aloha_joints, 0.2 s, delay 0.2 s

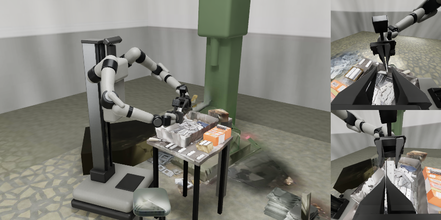R joints -33 44 -49 -86 47 -14 -68, 442 -15 180, -14 98 -14, 99 12 -8, 1. L joints -35 50 -49 -98 42 -9 -55, 446 20 205, 0 -97 -24, -100 0 0, 35. Camera 985 -1639 832, -34 88 -34, 93 36 0
[-0.604, 0.878, -0.854, -1.718, 0.740, -0.156, -0.962, 0.39, -0.580, 0.777, -0.861, -1.502, 0.819, -0.253, -1.179, 0.02]

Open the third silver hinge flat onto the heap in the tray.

[-0.594, 0.831, -0.821, -1.641, 0.686, -0.235, -1.072, 0.40, -0.587, 0.733, -0.838, -1.444, 0.822, -0.223, -1.272, 0.00]
